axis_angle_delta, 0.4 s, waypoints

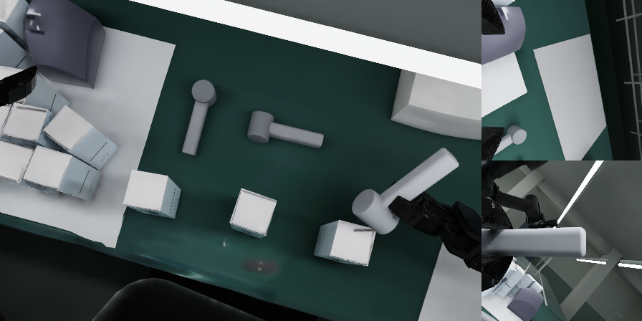R 308 -209 289, 13 96 25, 70 9 -71, 31. L 366 449 334, 75 -29 -60, -36 -93 1, 105. Camera 159 12 964, 20 6 -98, 27 -96 0

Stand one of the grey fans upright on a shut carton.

right position: -1.1 -0.3 1.1; rotation: 0.71 0.68 -0.20 18.2; gripper: 0.0
